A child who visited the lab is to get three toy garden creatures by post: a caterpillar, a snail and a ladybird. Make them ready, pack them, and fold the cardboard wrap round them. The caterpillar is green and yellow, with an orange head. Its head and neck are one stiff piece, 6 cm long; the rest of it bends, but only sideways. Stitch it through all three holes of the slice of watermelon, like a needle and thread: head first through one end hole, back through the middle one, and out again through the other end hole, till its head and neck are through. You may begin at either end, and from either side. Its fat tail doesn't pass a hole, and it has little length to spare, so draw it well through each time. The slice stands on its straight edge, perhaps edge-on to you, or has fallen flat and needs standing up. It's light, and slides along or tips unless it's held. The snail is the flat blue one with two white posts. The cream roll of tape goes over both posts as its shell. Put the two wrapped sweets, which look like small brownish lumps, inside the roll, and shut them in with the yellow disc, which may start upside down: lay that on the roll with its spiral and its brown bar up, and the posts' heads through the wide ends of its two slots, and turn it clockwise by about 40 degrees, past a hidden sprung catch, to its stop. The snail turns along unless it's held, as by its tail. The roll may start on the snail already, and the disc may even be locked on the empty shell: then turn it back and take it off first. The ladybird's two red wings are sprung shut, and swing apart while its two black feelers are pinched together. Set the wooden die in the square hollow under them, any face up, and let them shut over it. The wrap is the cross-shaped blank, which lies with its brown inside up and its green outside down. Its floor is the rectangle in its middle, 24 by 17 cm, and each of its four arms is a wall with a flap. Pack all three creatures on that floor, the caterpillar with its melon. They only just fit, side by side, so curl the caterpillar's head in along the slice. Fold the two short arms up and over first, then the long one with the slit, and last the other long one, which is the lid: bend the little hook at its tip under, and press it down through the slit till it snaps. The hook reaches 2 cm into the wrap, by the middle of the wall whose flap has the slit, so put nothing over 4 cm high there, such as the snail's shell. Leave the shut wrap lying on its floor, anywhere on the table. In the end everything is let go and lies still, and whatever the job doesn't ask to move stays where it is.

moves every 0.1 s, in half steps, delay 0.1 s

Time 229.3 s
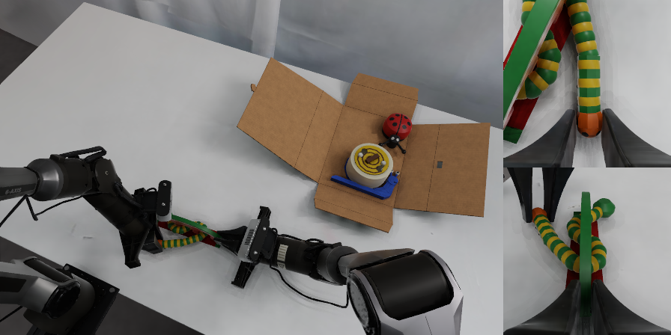C561 R480676310412535533535499594008 L451677307528594480507477403018

L486498517497554503490
L486498517497554503490
L488498517497554503490
L488498517495554504490
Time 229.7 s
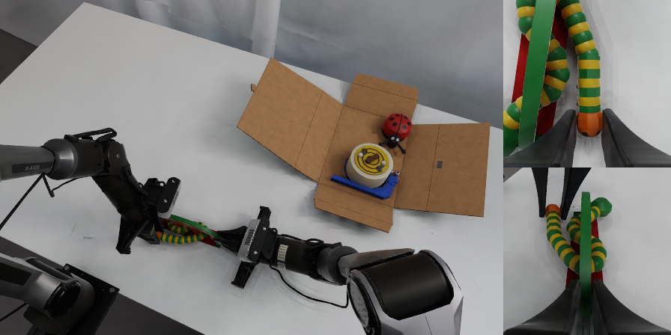C561 R480676310412535533535499594008 L450677311521594473480477405018

L488498508495538502490
L489500500496524502490
L494500501498512501490
L494498501499506503490
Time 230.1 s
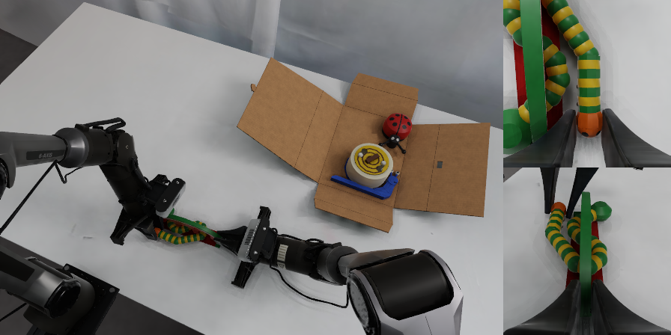C561 R480676310412535533535499594008 L449677313515594469463476410018

R498500501500500500517 L494498501499504503514
R500500500500500500517 L496498500
R500500500500500500511 L496498500
L498498501498502501491
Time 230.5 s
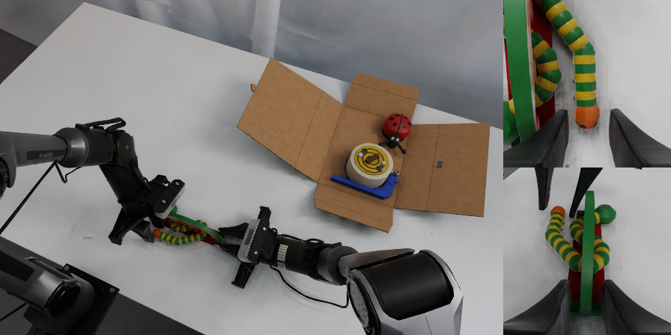C561 R481676310413535533535499594023 L448678313514594469462476411030

L500498500498502501492
L500498500498502501495
hold
hold
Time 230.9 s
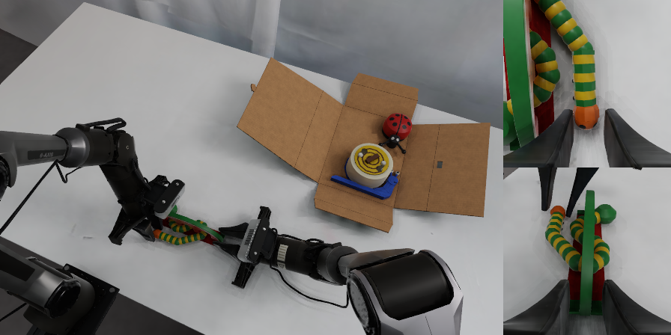C561 R481676310413536533535498594023 L448678313514594468462476411022

hold
hold
hold
hold
hold
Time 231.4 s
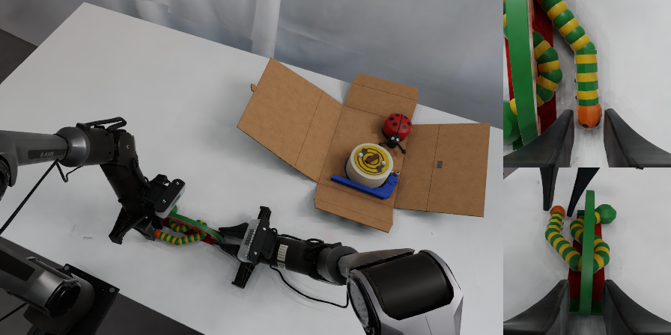C561 R481676310413536533535498594023 L448678313514594468461476411022

hold
hold
hold
hold
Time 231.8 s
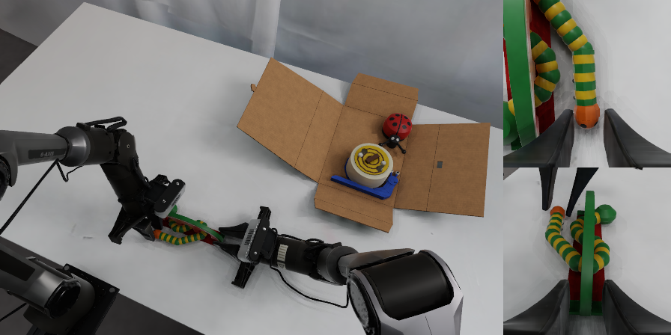C561 R481676310412535533535499594023 L448677313513594468461475411022

R515492495 L497484503
R532484492 L496468506
R546480514507510490500 L494444511
R554474542518520481500 L493428514
R555482583527532468500 L486438522512474503500
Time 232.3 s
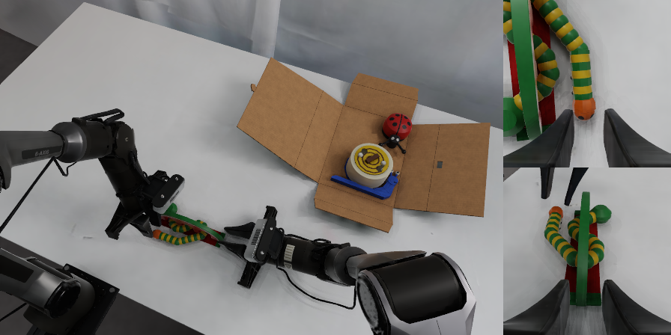C561 R484674311414536535537497593023 L448672314513593467460474412022

R557492612533542457500 L481456526521452508500
R566494626532550448505 L477470532526436510500
R570488626527552444505 L475478533527432507500
R573482603513552441506 L475480533530430504500
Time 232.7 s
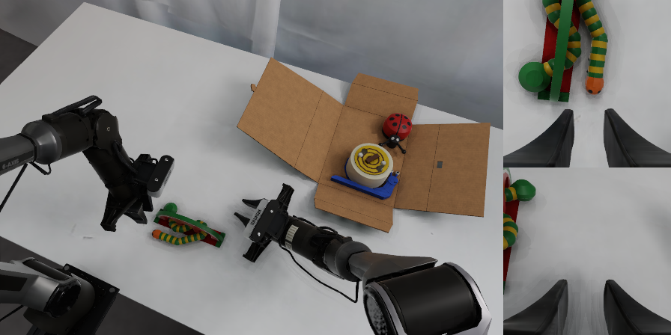C561 R495674330438548562554469578027 L445664319515597482487484402022

R575482583498552442500 L476480535531428501500
R538482527472536453505 L474478536531428497500
R501484478450522463500 L474476536530428493500
R482486455453512477500 L474474536530428489500
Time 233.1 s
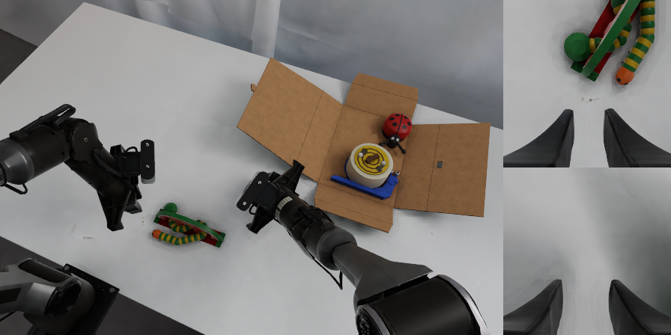C561 R502672339467564569559457568033 L442661323517599501520497402022

R466484449462498493500 L483482525523452492500
R461484458474488505500 L490490516513474494500
R430470442470478516500 L489486518516468493500
R400450424467468524500 L482478523523452487500
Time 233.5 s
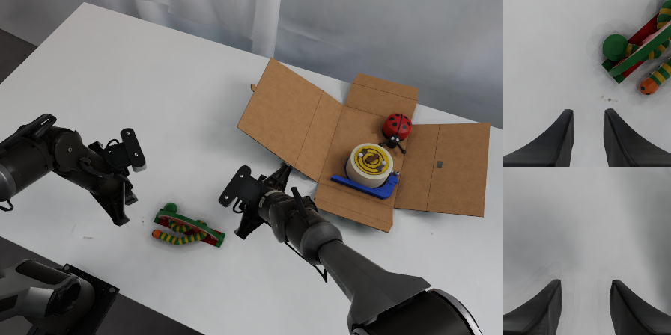C561 R497671332471579554558469576034 L439658326518597515544505411022

R379434407467460528500 L476468530529436481500
R389432414474460529500 L475464531531432475500
R407436426481464526500 L475462531532432473500
R433446444488472521500 L476460529533434470500
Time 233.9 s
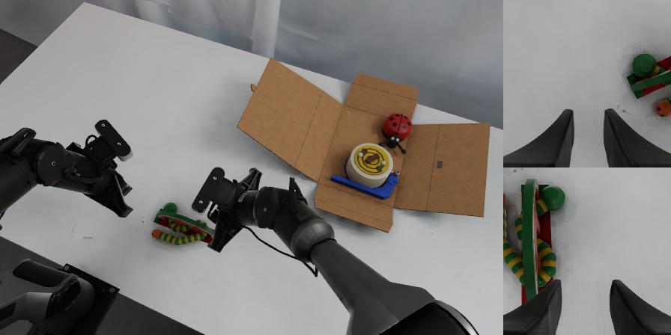C561 R478662318449581531543493590034 L436653330519592536574511434022

R452454458492478517500 L475458527534436467500
R467464471495484513500 L478462523530446469500
R476470480498488510500 L480466520526454471500
R485476487499492507500 L486472517521466478500
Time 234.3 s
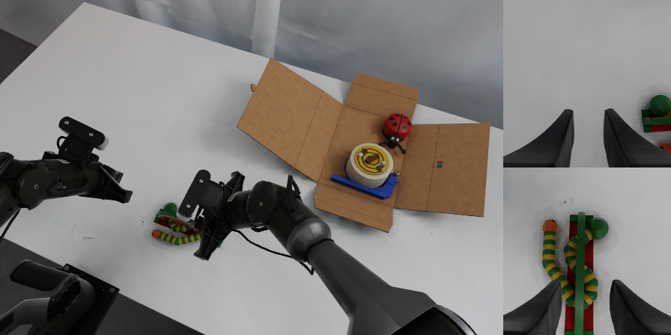C561 R473659314442578524537499593034 L432648332518583552591506458022

R491478489500494504500 L489478514518474481500
R491482491500494504500 L492484510514484487500
R492482493501494502500 L493486510511488491500
R494482492 L497490508510492493500
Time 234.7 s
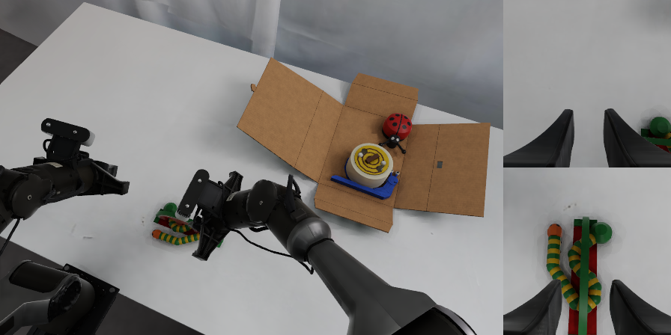C561 R472658314441577523536499593034 L431646334517579559596501471022

R494482492 L499490507508494494500
R496486491 L499492507507496497500
R497486493 L498492505507498497500
R497484493 L498492505507498497500
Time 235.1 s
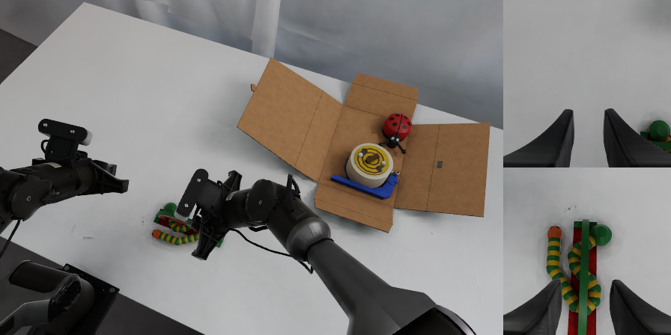C561 R472658314441577524536499593034 L430645334517578560596500473022

R497484493 L501492506507498497500
R497486493 L501492506507498497500
R497486493 L501492506507498497500
R497486493 L501492506507498497500
R497486493 L501492506507498497500
R497486493 L501492506507498497500
